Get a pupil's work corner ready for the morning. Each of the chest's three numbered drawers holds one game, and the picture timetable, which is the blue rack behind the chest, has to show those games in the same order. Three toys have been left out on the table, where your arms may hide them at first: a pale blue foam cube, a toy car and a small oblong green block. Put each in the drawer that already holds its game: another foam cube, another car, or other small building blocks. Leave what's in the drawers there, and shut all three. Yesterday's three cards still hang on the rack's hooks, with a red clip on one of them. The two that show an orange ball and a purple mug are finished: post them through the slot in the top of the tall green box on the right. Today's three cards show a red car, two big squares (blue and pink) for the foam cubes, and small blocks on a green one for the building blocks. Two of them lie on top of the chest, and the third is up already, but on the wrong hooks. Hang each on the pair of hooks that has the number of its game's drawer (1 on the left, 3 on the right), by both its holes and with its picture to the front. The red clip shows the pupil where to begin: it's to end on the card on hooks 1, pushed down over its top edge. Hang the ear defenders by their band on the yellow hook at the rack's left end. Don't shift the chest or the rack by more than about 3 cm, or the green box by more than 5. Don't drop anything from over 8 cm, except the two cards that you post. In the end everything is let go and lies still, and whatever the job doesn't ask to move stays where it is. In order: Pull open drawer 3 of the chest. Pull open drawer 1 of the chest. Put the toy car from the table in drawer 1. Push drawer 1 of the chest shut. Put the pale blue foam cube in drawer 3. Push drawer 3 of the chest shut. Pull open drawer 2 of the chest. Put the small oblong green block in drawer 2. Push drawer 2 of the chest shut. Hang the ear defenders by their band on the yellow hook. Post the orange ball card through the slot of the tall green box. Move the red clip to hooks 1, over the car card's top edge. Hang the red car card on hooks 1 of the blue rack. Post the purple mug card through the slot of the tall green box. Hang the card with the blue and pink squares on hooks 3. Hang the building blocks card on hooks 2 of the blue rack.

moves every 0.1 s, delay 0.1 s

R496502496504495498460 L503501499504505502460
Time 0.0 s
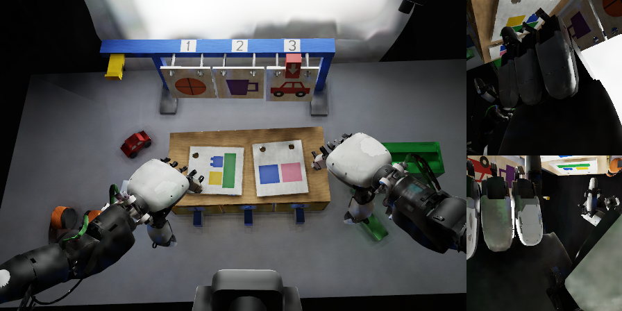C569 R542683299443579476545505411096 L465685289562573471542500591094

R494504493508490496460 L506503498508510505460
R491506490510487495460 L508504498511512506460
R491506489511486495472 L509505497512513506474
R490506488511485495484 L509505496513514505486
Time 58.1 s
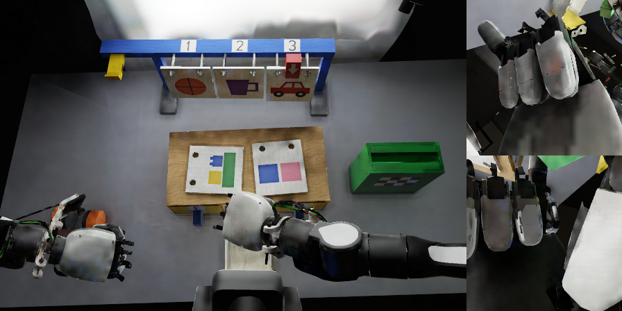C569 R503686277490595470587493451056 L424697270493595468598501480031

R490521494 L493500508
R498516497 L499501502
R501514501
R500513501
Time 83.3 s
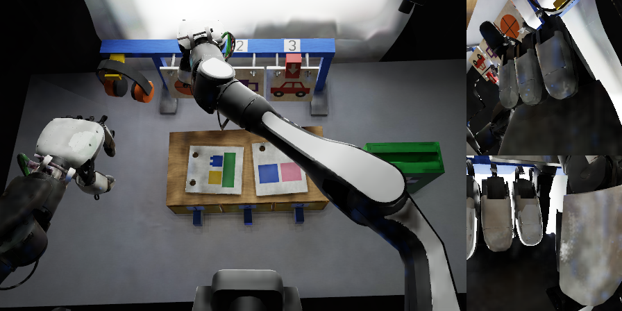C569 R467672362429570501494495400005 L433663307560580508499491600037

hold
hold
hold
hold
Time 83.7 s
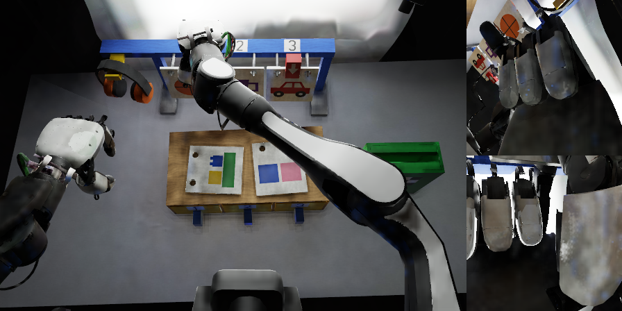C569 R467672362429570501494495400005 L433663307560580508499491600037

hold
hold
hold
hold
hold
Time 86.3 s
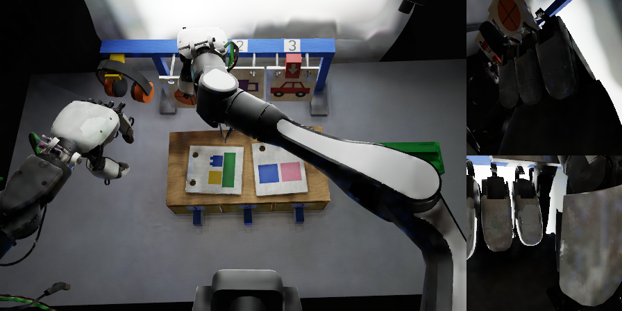C569 R470666353429570501494495400005 L442663315568573497516489598037

R534484492500499499499 L518496518500507496500
R534486490499499499499 L519496518499507497500
R534488489498499500499 L520497518500507496500
R522493493 L513498512500504498500
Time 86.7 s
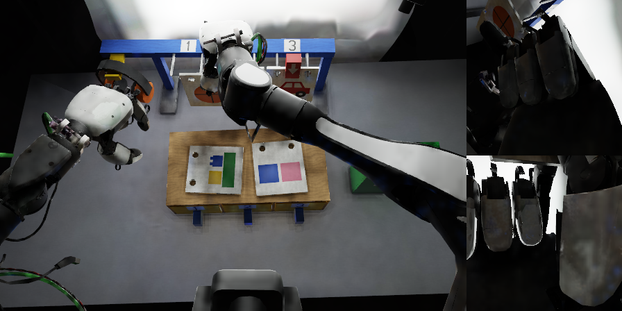C569 R483658349430571499496494400005 L449662321572568490526487596037

R510498497 L506499506
R502500499 L501499502
R497500497 L499499502
R498500498 L499499502
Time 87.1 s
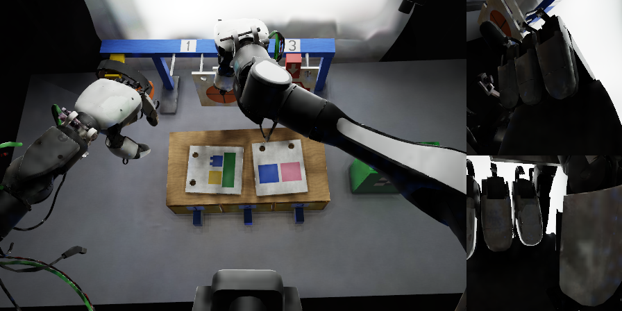C569 R487658349430571499494494400005 L451662322573568488528487595037

L499499502
hold
hold
hold
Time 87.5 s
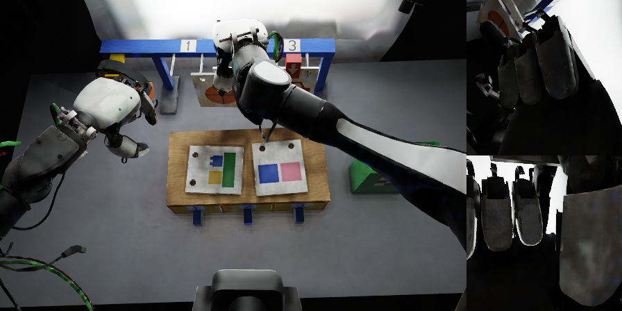C569 R486658349430571499495494400004 L451661323573568489527487595037

R514497494499499499499 L510498507500502499500
R514497494 L510498507
R509497499 L508498504498501501500
R518497496499500500499 L513497505496502502500
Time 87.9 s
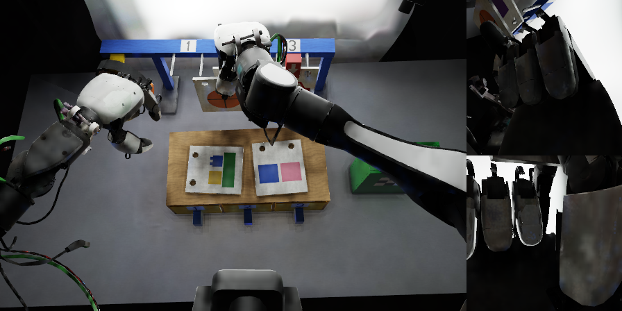C569 R489657346430571497497493400004 L454661324574566487529486595037

R516497496 L511496507497501503500
R522495495 L515495512497501504500
R527495491498500500499 L522494515497500505500
R532495486497499500499 L529492518498501504500
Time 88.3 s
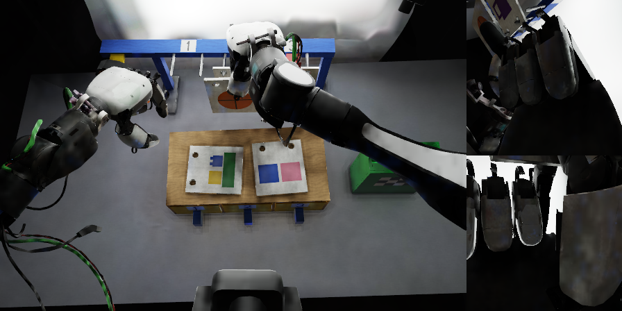C569 R494656344430572495498491400004 L457660327572567484528492596037

R536495486497500501499 L535491517499500504500
R536496485497500501499 L536491517498498504500
R535496484497501501499 L536492516499498505500
R534495483498501501499 L537492515499496504500
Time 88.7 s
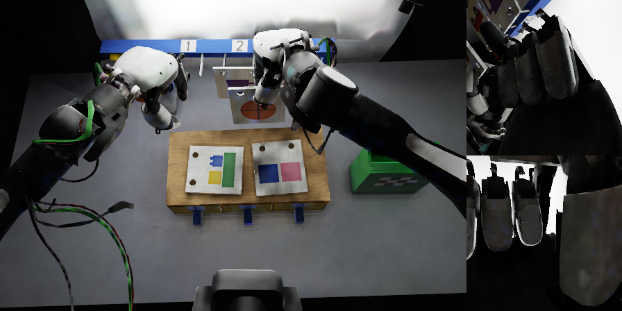C569 R506655338430571490500487401004 L468656334569570485525496597037

R534495483498501501499 L538493513500495505500
R535495484497501501499 L538493512501494506500
R536494485497502501499 L540494511502494506500
R536493486498503501499 L540495511502493505500
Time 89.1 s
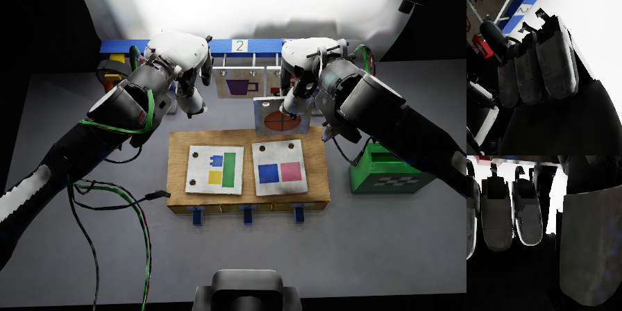C569 R520652330430570487501483402004 L482653341566575494514496599037

R536493487499503501499 L540498509502492505500
R535493487 L539499509502492505500
R536492489499503500499 L537499508502493505500
R536491490499504500499 L534498508503494504500
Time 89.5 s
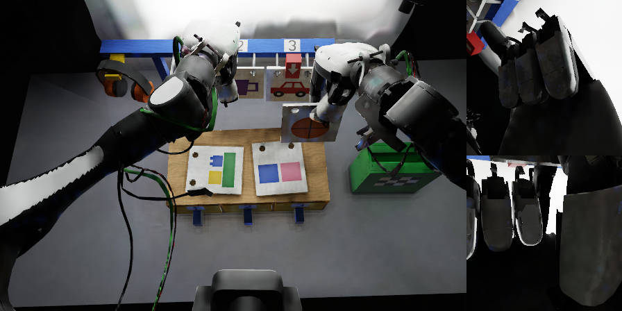C569 R533649325430570487499482402004 L495651345561579505501493600037

R536491492500504501499 L521499504502497502500
R535491492500504501499 L510501500
R536492493499504501499 L502501500
R537492494499504501499 L498502501
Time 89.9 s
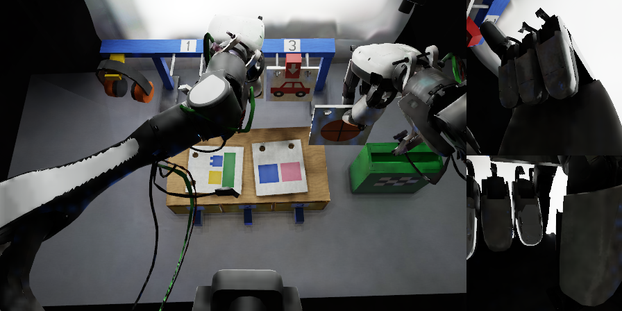C569 R544646322430570490497482402004 L501651346560580507500491600037

R537493494500504501499
R537494495500503501499
R537497494
R536498494499502502499
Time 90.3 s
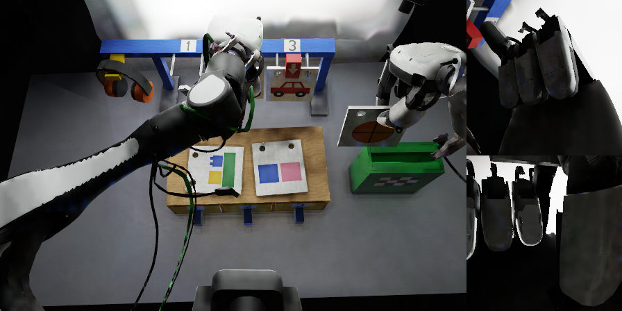C569 R559642319430571491496484401004 L501651346560580507499491600037

R524500496499502502499
R519502496499502502499
R520504495
R519503496500500502499
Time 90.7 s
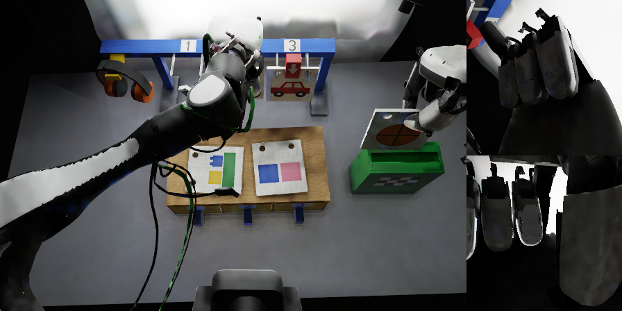C569 R567642317430571492495484401004 L501651346560580507499491600037

R516504497
R512506498
R509507498500500501499
R508507499
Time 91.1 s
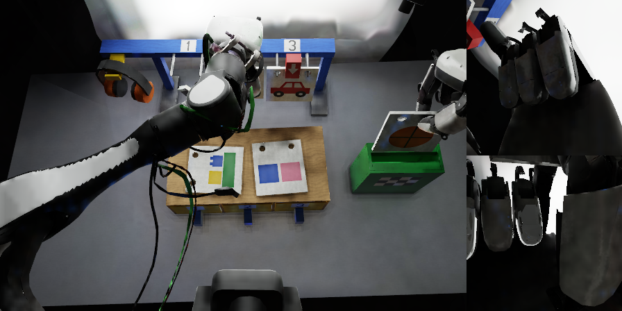C569 R572644316430571491497484401004 L501651346560580507499491600037

R508507499
R507506499500500502499
R507506499
R506505500
